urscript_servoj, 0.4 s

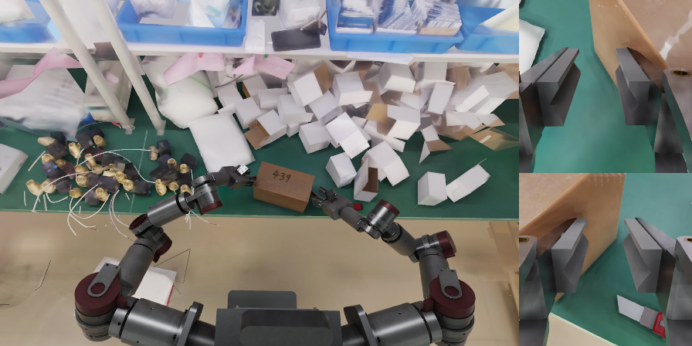R joints 144 -61 -118 -112 37 98 33, 471 -193 116, 63 28 -72, 42 -91 1, 26. L joints 29 86 -41 -78 -36 77 -23, 540 74 116, 43 -43 -79, -71 -70 -1, 25. Camera 13 55 1274, 42 -1 -91, 2 -100 2
servoj([2.5134, -1.0711, -2.0635, -1.9486, 0.6520, 1.7175, 0.5771]) # right
rq_move(176) # right
servoj([0.5032, 1.4952, -0.7089, -1.3653, -0.6256, 1.3446, -0.4087]) # left
rq_move(177) # left

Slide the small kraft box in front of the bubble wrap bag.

servoj([2.5127, -1.0733, -2.0622, -1.9439, 0.6543, 1.7033, 0.5744]) # right
servoj([0.5065, 1.4964, -0.7144, -1.3698, -0.6262, 1.3403, -0.4089]) # left
rq_move(176) # left
